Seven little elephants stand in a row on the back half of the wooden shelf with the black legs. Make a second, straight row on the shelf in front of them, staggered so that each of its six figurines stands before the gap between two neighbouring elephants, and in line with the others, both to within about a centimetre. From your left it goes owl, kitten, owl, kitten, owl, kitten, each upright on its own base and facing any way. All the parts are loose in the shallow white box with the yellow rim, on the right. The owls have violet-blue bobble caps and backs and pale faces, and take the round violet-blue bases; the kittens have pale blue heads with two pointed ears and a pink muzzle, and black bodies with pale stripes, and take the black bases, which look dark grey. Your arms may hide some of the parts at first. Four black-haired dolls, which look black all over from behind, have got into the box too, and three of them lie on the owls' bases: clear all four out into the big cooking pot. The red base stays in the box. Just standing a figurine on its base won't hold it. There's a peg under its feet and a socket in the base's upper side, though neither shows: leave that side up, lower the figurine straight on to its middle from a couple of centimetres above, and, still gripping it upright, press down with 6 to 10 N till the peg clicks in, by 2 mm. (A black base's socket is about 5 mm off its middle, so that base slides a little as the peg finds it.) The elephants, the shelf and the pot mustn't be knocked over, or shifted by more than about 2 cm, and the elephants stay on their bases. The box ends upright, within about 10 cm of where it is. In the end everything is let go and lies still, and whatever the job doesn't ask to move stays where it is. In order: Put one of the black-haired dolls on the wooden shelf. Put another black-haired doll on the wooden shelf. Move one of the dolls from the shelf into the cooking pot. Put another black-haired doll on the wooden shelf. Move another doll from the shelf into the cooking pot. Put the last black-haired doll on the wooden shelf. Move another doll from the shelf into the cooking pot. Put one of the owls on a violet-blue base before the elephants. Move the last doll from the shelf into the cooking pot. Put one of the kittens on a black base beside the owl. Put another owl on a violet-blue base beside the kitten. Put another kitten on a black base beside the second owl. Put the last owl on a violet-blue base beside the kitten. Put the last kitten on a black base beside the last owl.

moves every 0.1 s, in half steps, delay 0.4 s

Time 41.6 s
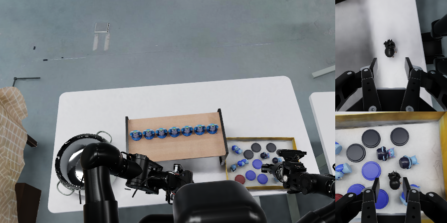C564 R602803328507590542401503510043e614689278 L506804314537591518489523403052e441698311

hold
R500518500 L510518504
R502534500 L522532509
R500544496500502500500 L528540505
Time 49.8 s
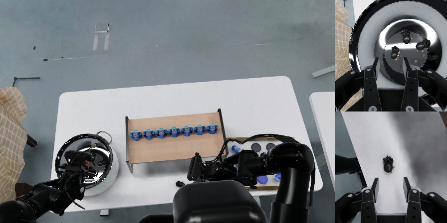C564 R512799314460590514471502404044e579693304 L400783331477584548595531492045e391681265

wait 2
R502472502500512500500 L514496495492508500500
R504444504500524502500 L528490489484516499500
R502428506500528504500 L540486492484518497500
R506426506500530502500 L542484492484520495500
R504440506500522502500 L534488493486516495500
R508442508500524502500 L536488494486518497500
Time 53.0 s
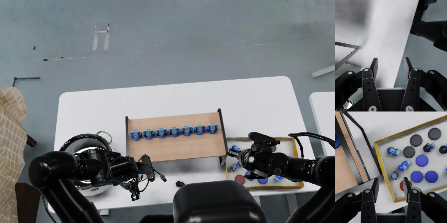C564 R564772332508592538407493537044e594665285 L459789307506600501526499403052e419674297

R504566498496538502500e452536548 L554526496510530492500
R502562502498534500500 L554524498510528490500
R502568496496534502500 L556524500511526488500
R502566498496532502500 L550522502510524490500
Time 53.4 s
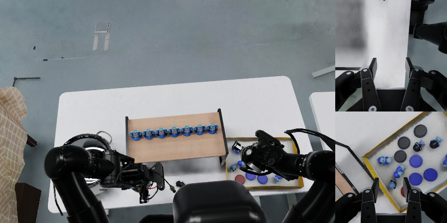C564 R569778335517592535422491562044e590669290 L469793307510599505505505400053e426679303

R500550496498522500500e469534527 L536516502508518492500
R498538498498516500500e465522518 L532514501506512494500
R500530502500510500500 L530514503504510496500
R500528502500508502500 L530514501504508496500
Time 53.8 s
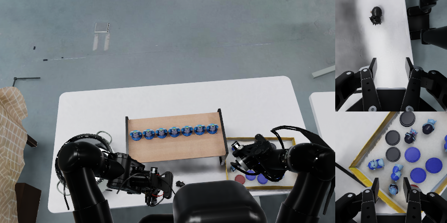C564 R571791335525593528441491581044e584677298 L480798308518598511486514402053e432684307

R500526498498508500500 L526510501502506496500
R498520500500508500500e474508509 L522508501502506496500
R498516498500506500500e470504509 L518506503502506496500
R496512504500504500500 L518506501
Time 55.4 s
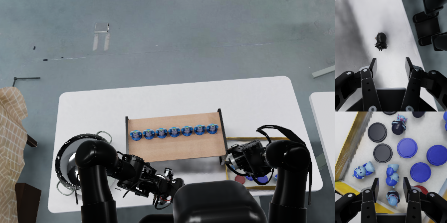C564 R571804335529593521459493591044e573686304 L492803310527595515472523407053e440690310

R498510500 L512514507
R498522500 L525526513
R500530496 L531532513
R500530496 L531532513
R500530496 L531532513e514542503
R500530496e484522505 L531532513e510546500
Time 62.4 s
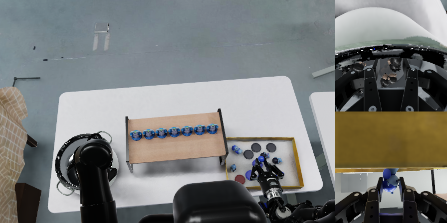C564 R589802336495544590600503504031e618722267 L407806326474596502435484426044e441685309

R507508488 L508436500
R500502496 L510430504
R498496504 L508452502
R498498504e505508472 L506460502
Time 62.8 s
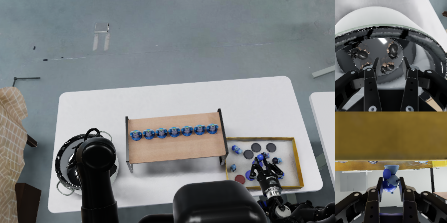C564 R589801337494543590600503505031e619723265 L408794326474597502435484425044e445675306

Re507510468 L506462498
R506508490 L504464500e519478485
L504472500e517484487
R500496504 L504476502
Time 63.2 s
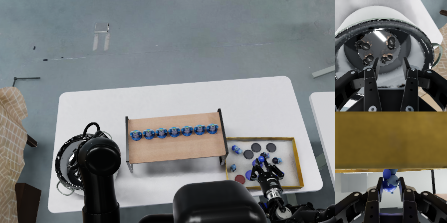C564 R589802336495543590600503504031e619723264 L410783326474596502435484426044e450667302

R500496504 L504482500
Re503508476 L502484498
Re503508474 L502486498
R502506492 L502484500
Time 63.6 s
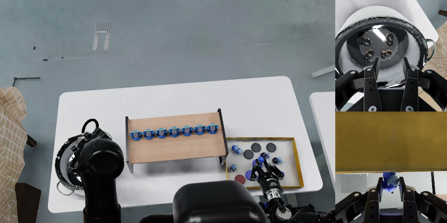C564 R589802335495544590600503504031e620725260 L411776326474596502435484426044e452663299

L502484500
R500496504 L502490498
R500496504
hold
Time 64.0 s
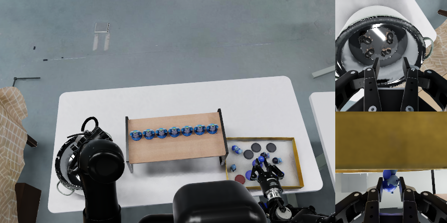C564 R589802335495544590600503504031e620725258 L411773326474596502435484426044e453661298

hold
hold
hold
hold
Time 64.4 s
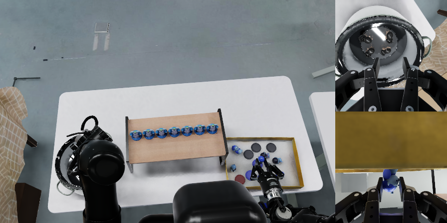C564 R589802336495544590600503504031e620726258 L412771326474596502435484426044e453659297

R500504498
R500508496500498498490
R500510494500500496490
R500512494
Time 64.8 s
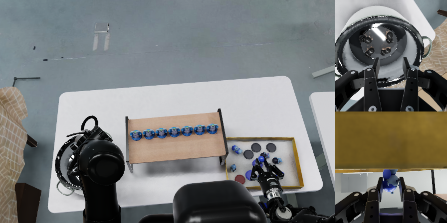C564 R589802336495544590600503504031e620726257 L412771326474596502435484426044e453659297

R498514496e497516484
R500516498e497518482
R500520492
R500516494
R498506500
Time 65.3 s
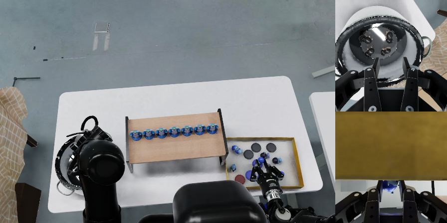C564 R589804335495544590600501505031e620727257 L412771326474596502435484426044e453659296

R500504502
R500504502
R500504500e499510484
R500504500e499510482
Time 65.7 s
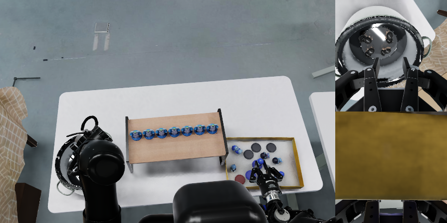C564 R589806334495544590600501505031e619730255 L412771326474596502435484426044e453659296

R500510494
R500508496
R500506500
R500506500
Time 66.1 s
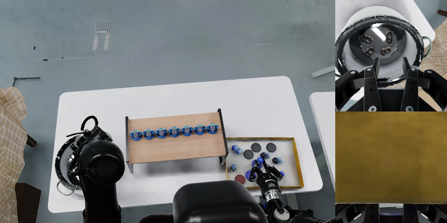C564 R589806335495543590600501505031e619731254 L412771326474596502435484426044e453659296

R500506500
R500508498e497508486
R500508498e497510482
R500510494
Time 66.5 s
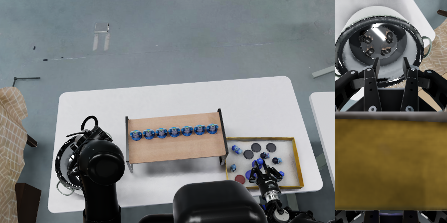C564 R589807335495544590600501505031e618732253 L412771326474596502435484426044e453659296

R500510494
R500512496
R500512496
R500500500500500500490
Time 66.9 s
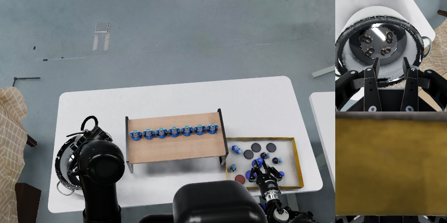C564 R589808335495543590600501505031e618733251 L412771326474596502435484426044e453659296

hold
hold
hold
R500458500
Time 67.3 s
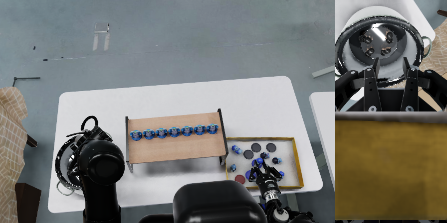C564 R589808336495543590600502505031e618733251 L412771326474596502435484426044e453659296

R500412500
R506430506
R508474504
R504498502
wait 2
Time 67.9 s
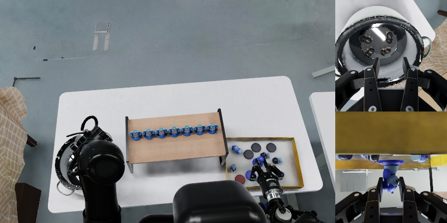C564 R588799335495543590600502505031e621727250 L412771326474596502435484426044e453659296

R496466502502494500490
R492434502500490500490
R492408504500486500490
R492396504502484498490
R494392504504484496490
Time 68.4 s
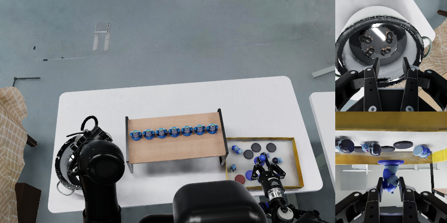C564 R589796335494543590600502506031e622723250 L412771326474596502435484426044e453659296

R494390504502484498490
R486402503502484498490
R480412505504482496490
R464440504502482498490
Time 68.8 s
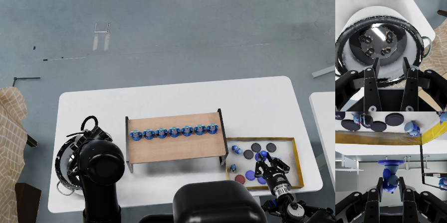C564 R586779335485543589599503516031e626709247 L412771326474596502435484426044e453659296

R454458506502484498490
R440478505502482500490
R432488505502482500490
R426496505500482502490
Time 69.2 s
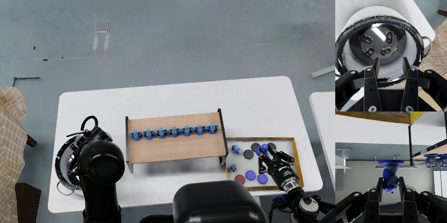C564 R581761335474543586596502528031e626693244 L412771326474596502435484426044e453659296

R424494507502482502490
R424494507502482502490
R422494507502482502490
R424494507502482502490
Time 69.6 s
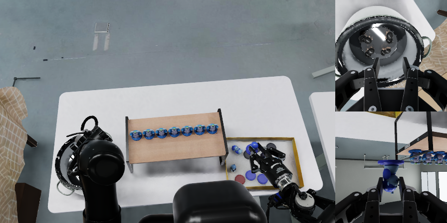C564 R569758336464544582592501540031e626694245 L412771326474596502435484426044e453659296

R422492505502482502490
R424492507502482502490
R424492507502482502490
R426494507502482502490
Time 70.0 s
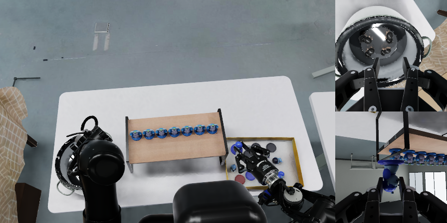C564 R555758337454544577586501551031e626702251 L412771326474596502435484426044e453659296

R424494507502482502490
R424496505502482502490
R422494505502482502490
R424494505502482502490
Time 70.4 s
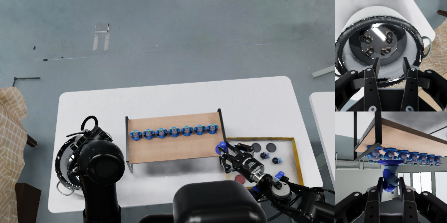C564 R540758337445544571579501561030e624710258 L412771326474596502435484426044e453659296

R424494505502480502490
R424496503500480502490
R424496505500482502490e462534544
R422496503500482502490e458532544
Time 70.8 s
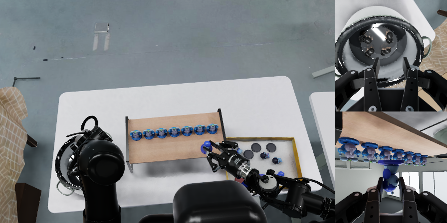C564 R526757338436544564571501570030e620717267 L412771326474596502435484426044e453659296

R422494503502482502490
R424494503502482502490
R424496503500482500490
R424496503500482500490
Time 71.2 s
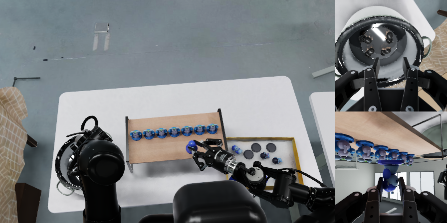C564 R512758339429544555561501579030e613723276 L412771326474596502435484426044e453659296

R422494501502480502490
R424496501502480502490
R424496503500482500490
R426498503500482500490
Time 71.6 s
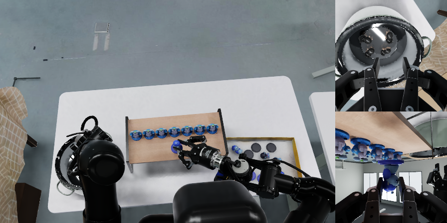C564 R497758340422544546551501586030e604726285 L412771326474596502435484426044e453659296

R426498501502482500490
R436510501502482500490
R440520499500482502490
R456532500500482500490
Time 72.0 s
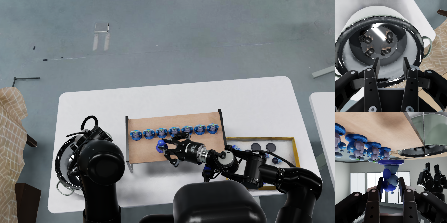C564 R483758341417543535540501592030e594727293 L412771326474596502435484426044e453659296

R468532499500484500490
R482520501500490500490
R486518499500490500490
R488518497502488500490
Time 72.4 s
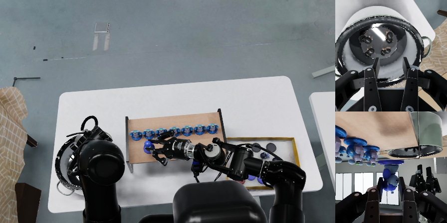C564 R471761341413543524527501596030e584726298 L412771326474596502435484426044e453659296

R492514500502492500490
R494512500500494502490
R494514500500494500490
R496514500500494500490
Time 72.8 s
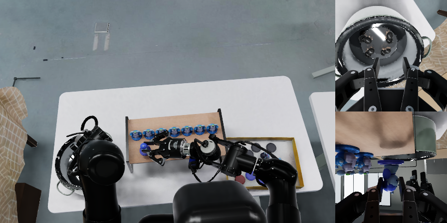C564 R467766341411543516519501598030e579727300 L412771326474596502435484426044e453659296

R496512498
R498514500
R496516498
R498510498
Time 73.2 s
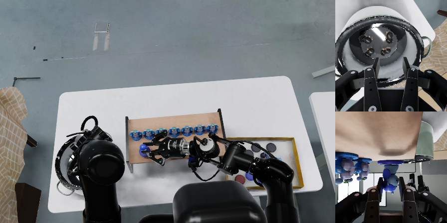C564 R467769341411543512514501599030e577727300 L412771326474596502435484426044e453659296

R498504496
hold
hold
hold
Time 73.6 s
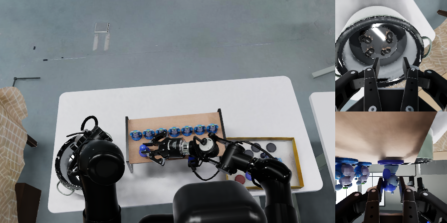C564 R466771341410543512513501599030e576728300 L412771326474596502435484426044e453659296

hold
R500502498500500500514
R500502498500500500513
R500500500500500500509
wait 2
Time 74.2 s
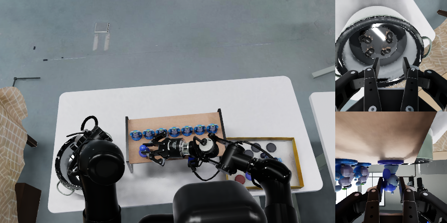C564 R466771341410543511513501599031e575728300 L412771326474596502435484426044e453659296

hold
hold
R514478499
R528454495
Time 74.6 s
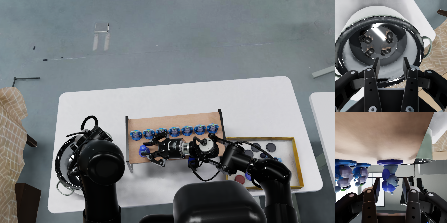C564 R466772341410543511513501599041e576728300 L412771326474596502435484426044e453659296

R544450494500502498500
R552458490
R561476487500502496500
R565490483500504494500
R567500479500506494500
R567506475498506494500
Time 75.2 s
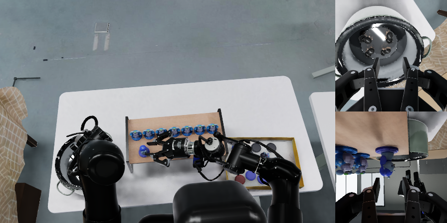C564 R471765339410543511513502599041e582725300 L412771326474596502435484426044e453659296

R569508475498506494500
R569508475498504494500
R569510475498504492500
R569510473498506492500
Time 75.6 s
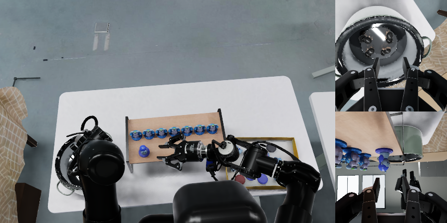C564 R484762333412547512515501599041e595721295 L412771326474596502435484426044e453659296

R569510473498506494500
R571512473496506494500
R569512473496504492500
R569510473498504492500
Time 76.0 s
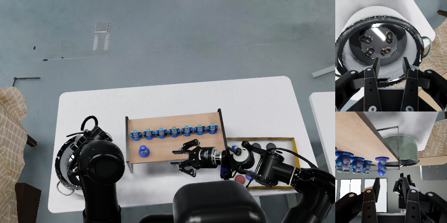C564 R497763328415550514517501599041e605718288 L412771326474596502435484426044e453659296

R569508473498504494505
R569510471498506494505
R569510471498506492500
R567510469498504492500
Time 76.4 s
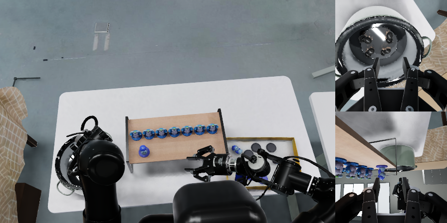C564 R508765323417554515520502598041e614714280 L412771326474596502435484426044e453659296

R567510475498504494500
R567512475496506494500
R565522485496506492500
R558528495498506492500
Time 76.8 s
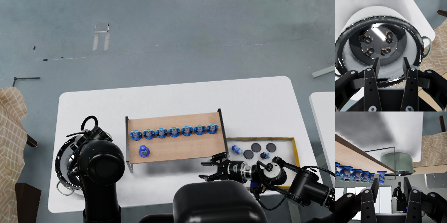C564 R523766316420558517522501597046e621707268 L412771326474596502435484426044e453659296

R554538510498506492500
R549546516498504494500
R543550522498504494500
R539552524496504494500
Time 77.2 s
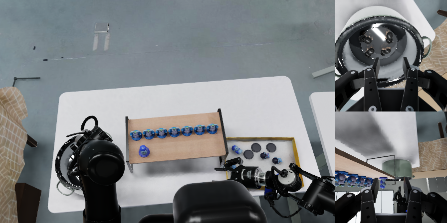C564 R535769312423561519525501597046e624702260 L412771326474596502435484426044e453659296

R539550526496504496500
R539552526498504494500
R539552524498504494500
R537552524496502496500
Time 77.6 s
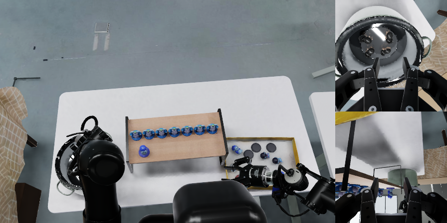C564 R544777315427565521528501596046e624702259 L412771326474596502435484426044e453659296

R539552524496502494500
R533546521498504496500
R525536517498502498500
R522532511498502498500e491508520
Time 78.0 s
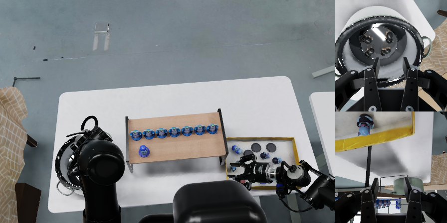C564 R553788322430568522531501595046e623707262 L412771326474596502435484426044e453659296

R516526511e491502520
R513514517502500498500
R509510514
R508512508
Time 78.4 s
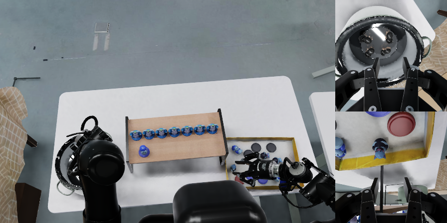C564 R559796326433570522532501595046e622711265 L412771326474596502435484426044e453659296

R508512504498500498500
R508512502
R508512504
R508512504
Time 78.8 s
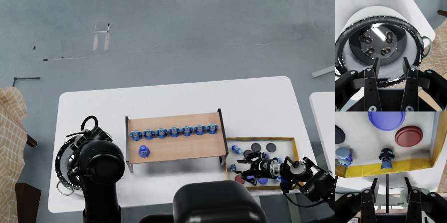C564 R563800328434571523533500594046e620712269 L412771326474596502435484426044e453659296

R504508500e495494512
R502504498e498490510
R500494508
R500496506
